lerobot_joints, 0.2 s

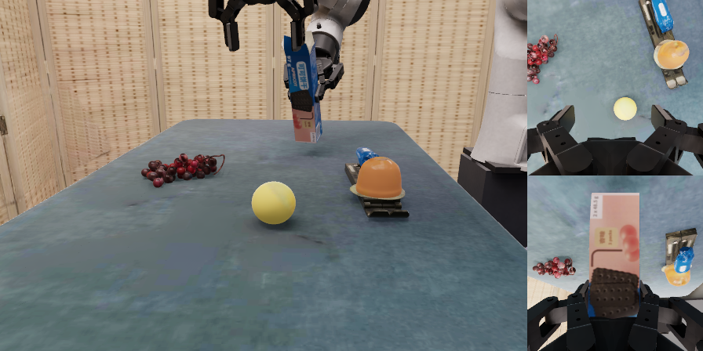R joints -12 5 -12 -146 64 119 -10, 431 -265 139, 23 75 -62, -96 30 1, 47. L joints -7 0 -11 -126 -12 126 52, 494 59 240, -5 -16 -99, -95 31 0, 85. Camera 447 668 241, 8 -95 -29, -100 -8 -1
{"right_j1.pos": -11.8, "right_j2.pos": 4.8, "right_j3.pos": -11.7, "right_j4.pos": -145.6, "right_j5.pos": 64.0, "right_j6.pos": 119.0, "right_j7.pos": -9.9, "right_grip.pos": 55, "left_j1.pos": -6.6, "left_j2.pos": 0.1, "left_j3.pos": -11.1, "left_j4.pos": -126.2, "left_j5.pos": -11.8, "left_j6.pos": 125.7, "left_j7.pos": 52.1, "left_grip.pos": 100}

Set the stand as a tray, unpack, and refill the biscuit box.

{"right_j1.pos": -18.1, "right_j2.pos": 15.5, "right_j3.pos": -14.4, "right_j4.pos": -139.6, "right_j5.pos": 68.4, "right_j6.pos": 104.6, "right_j7.pos": -20.7, "right_grip.pos": 36, "left_j1.pos": -6.2, "left_j2.pos": -2.2, "left_j3.pos": -10.7, "left_j4.pos": -127.9, "left_j5.pos": -13.3, "left_j6.pos": 124.6, "left_j7.pos": 54.5, "left_grip.pos": 100}
